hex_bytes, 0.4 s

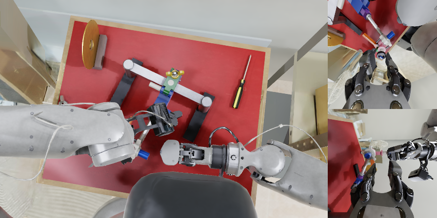R 1 1042 68, -100 1 8, -1 -100 0, 35. L -91 1008 87, 4 100 2, 33 1 -94, 23. Camera 1255, 0 99 17, 100 0 0

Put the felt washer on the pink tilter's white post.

800800800800800800B2F7F5801815800800800FFF
